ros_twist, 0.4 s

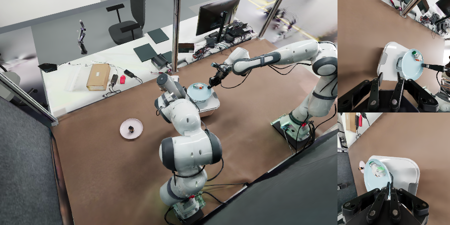R 507 -40 232, 4 55 -84, -13 -83 -55, 4. L 497 225 280, 8 -46 -89, 9 -88 46, 46. Camera -68 648 1243, 45 -25 -86, -49 -87 0

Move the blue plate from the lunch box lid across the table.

right_twist: {linear: {x: 0.039, y: -0.277, z: -0.002}, angular: {x: 0.00, y: -0.02, z: 0.02}}
right_gripper: {position: 0.000}
left_twist: {linear: {x: 0.094, y: 0.198, z: 0.050}, angular: {x: 0.63, y: 0.05, z: -0.12}}
left_gripper: {position: 0.085}
